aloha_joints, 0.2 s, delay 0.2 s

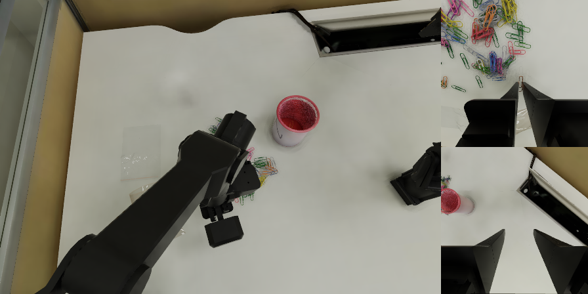R joints -31 82 81 -79 -16 -52, 255 -411 216, 30 15 -94, 37 -93 -2, 50. L joints -52 94 54 -52 0 46, 159 110 40, -1 2 -100, -99 15 1, 5. Camera 49 141 598, 36 -16 -92, -43 -91 0
[-0.905, 1.632, 0.936, -0.901, -0.007, 0.809, 0.06, -0.546, 1.428, 1.420, -1.378, -0.277, -0.899, 0.58]

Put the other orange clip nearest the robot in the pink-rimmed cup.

[-0.912, 1.638, 0.987, -0.914, 0.002, 0.772, 0.00, -0.546, 1.428, 1.420, -1.378, -0.277, -0.899, 0.58]
